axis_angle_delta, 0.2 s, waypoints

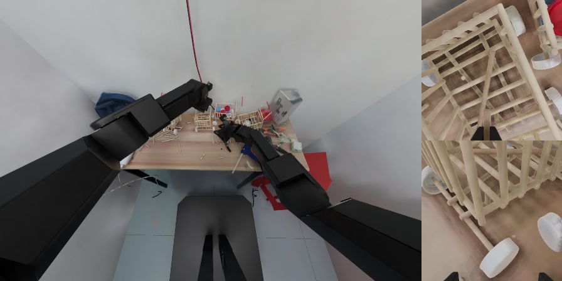R 609 -15 44, 53 66 -53, 78 -63 0, 46. L 679 67 126, 21 -8 -97, -49 -87 -3, 3. Base. Camera 218 27 608, 49 0 -87, -1 -100 0

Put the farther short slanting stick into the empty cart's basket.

right position: 0.1 0.0 0.0; rotation: -0.05 0.43 -0.90 0.1; gripper: 4.6
left position: -0.1 0.0 -0.1; rotation: -0.57 0.82 0.07 0.2; gripper: 0.2
base: 0.0 0.0 0.0
